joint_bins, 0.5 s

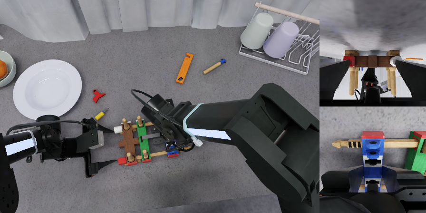R joints 29 125 65 -19 6 34, 338 -84 31, 17 -1 -99, 10 100 1, 32. L joints 1 140 76 -28 60 97, 358 94 31, -9 -86 -51, 99 -10 0, 88. Camera 157 6 756, 36 -11 -92, -29 -96 1

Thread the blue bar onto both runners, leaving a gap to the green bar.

128 128 128 128 128 128 136 128 128 128 128 128 128 255
